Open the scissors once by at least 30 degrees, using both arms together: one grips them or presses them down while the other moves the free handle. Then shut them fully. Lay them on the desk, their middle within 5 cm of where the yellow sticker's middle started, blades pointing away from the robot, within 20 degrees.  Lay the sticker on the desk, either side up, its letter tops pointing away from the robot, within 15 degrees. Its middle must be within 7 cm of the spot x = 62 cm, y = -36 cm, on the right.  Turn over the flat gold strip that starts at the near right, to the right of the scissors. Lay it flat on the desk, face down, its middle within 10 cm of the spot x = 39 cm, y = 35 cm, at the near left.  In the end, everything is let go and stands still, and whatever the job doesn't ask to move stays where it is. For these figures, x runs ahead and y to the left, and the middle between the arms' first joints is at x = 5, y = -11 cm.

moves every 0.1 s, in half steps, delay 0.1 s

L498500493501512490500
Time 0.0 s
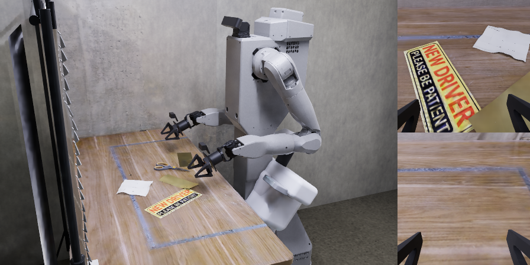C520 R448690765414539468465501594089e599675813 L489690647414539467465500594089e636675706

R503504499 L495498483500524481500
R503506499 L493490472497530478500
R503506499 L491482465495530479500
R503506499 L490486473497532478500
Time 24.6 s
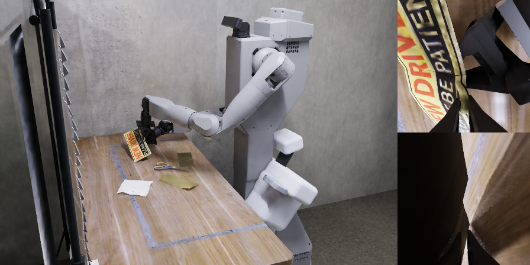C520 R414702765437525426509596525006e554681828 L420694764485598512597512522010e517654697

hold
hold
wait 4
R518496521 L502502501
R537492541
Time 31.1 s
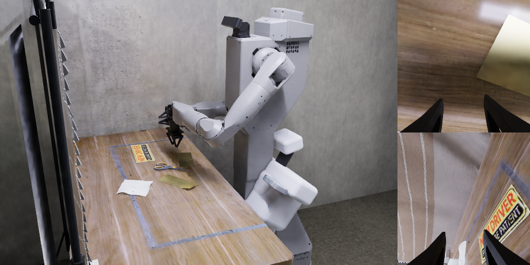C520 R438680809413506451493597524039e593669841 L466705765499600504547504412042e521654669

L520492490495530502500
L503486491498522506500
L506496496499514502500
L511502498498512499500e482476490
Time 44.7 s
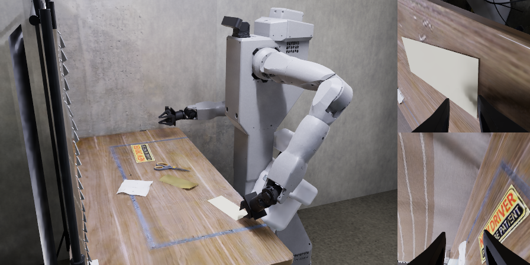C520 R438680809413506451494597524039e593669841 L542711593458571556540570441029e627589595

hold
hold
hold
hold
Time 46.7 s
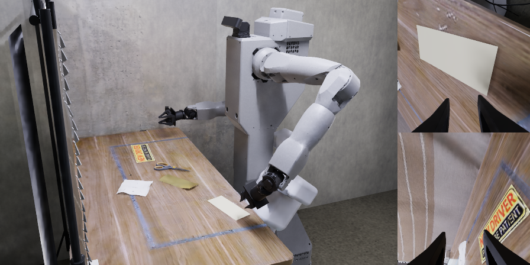C520 R438680809413506451494597524039e593669841 L542699592458576550554565446029e633581597

L464486549504472476500
L462486546504472476500
L461488544502472477500
L463490544502472477500
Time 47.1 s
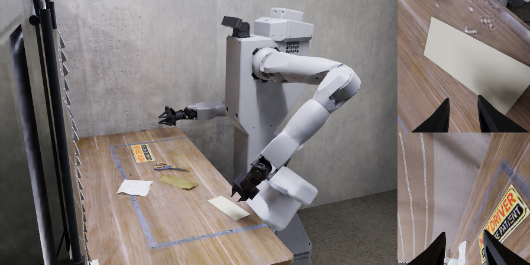C520 R438680809413506451494597524039e593669841 L535698601463582544575554462029e633580597

L465490545504472478500
L463492544504470478500
R506498472499496502506 L461492545507468481500
R514498443497490501506 L462492548510468484500
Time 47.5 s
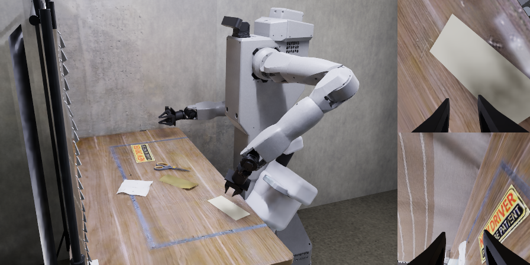C520 R438680809413506451493597524040e594669841 L528696608468587537590541482029e631581596

R518498426495486502509 L465494545512468485500
R517492428494486504506 L464496542512468485500
R514492431495488502509 L464496542512468485500
R513490428495488502506 L463494544512468485500
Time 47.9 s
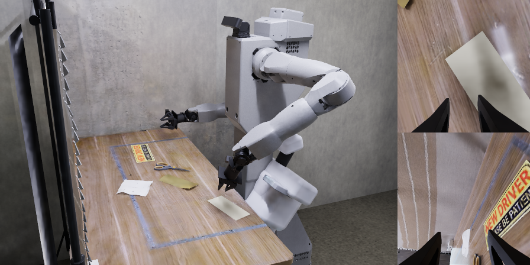C520 R442681795418505443491597522049e594669840 L521696616469588535595530508029e628585595

R513490428496486505509 L465494545512468485500
R512490430496486505507 L463496544512468485500
R512492430495486502509e492514476 L463496544509466486500
R513490428494486504507e492514474 L465496545507466487500
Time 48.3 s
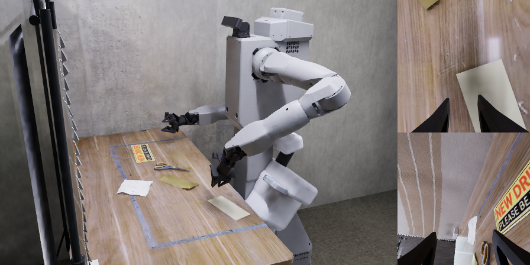C520 R445681781424503435488598518059e593670837 L515695623470590533593518533029e623590594

R505488457496494505500 L464496547506466489500
R499494485 L463496544505464491500
R494494504 L463496544506464489500
R497496503 L465496545504464489500
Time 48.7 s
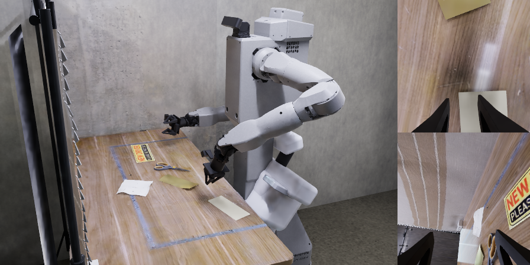C520 R447680773427500431485598515064e592672835 L508695631470591528581509558029e618594593

R498496499 L462498546503464491500
R497496501 L464498549506466489500e469550504
L465498551506466489500e468556506
L466508554505458487500e462564510
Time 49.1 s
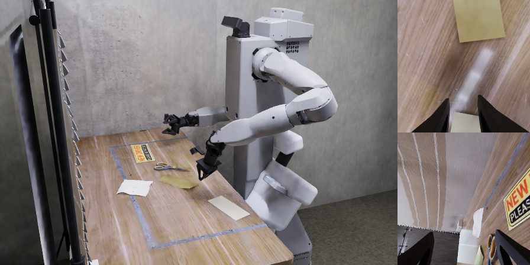C520 R447680773427500432485598516064e592672835 L500693637468592522566505575029e612601593

L470520572507456486500e453574513
L466520590508470490500
L460510581504472495500
L453504568503470497500
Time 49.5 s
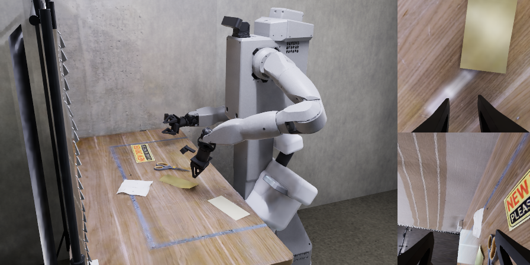C520 R447680773427500432485598516064e592672835 L493695648470594513542501591029e603614595

L454506569503470497500
L451502572503470497500
L442498567503472499500
L446504570503474497500e415540525
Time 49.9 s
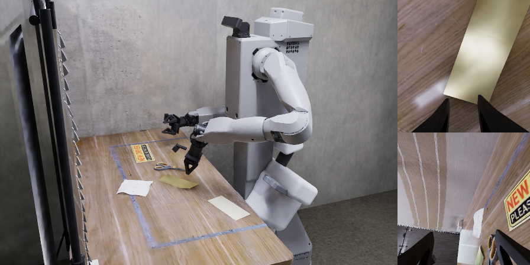C520 R447679773427500432485598516064e592672835 L483695658469595505520501598029e591625600

L452512574505486498500e415522519
L445504572503494499500e410514519
L423486555498496506500
L425486561502500507500
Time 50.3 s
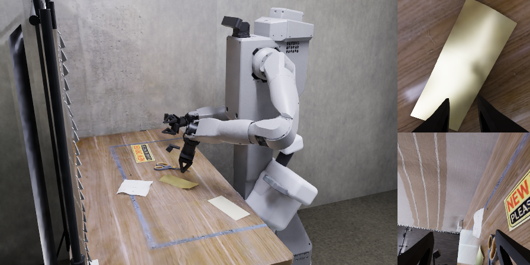C520 R447679773427500432485598516064e592672835 L476699670472596503512500599029e577632604

L445502565e423508526
L455510567e422500523
L445504559
L430488554
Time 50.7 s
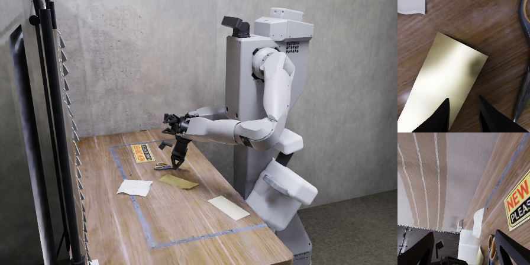C520 R447679773427500432485598516064e592672835 L467701682472596504512499599029e563634609

L442496556e424494528
L457508557e426484524
L454506552
L445494546
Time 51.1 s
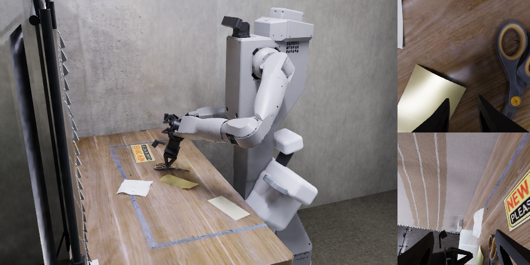C520 R447679773427500432485598516064e592672835 L459703690472596503512501599029e551635615

L459500543e443482524
L479506531e452468509
L478500520
L469492516
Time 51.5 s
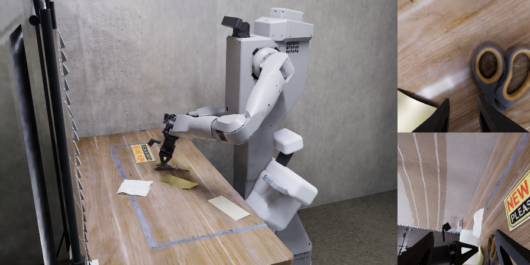C520 R447679773427500432485598516064e592672835 L452704699471596504513500599029e540632620

L476500515e463472508
L488508517e464468504
L486498516
L474488512
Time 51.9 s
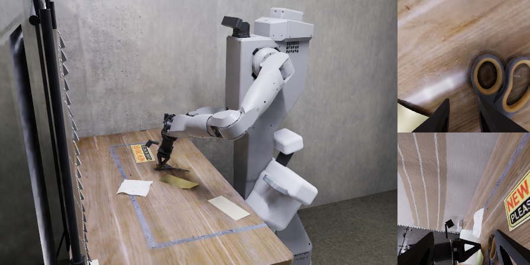C520 R447679773427500432485598516064e592672835 L450706700472596503512501599029e535629621

L483496513
L490504516e481490510
L493504513e483488505
L494498506
